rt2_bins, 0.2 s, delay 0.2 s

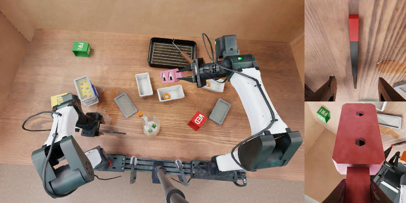R 329 -62 273, 11 82 -57, -84 -23 -49, 22. L 148 273 53, 0 -34 -94, 100 -5 2, 46. Camera -19 39 858, 37 1 -93, 6 -100 1

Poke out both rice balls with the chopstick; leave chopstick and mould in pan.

0 128 128 128 128 128 128 255 128 127 123 127 128 128 132
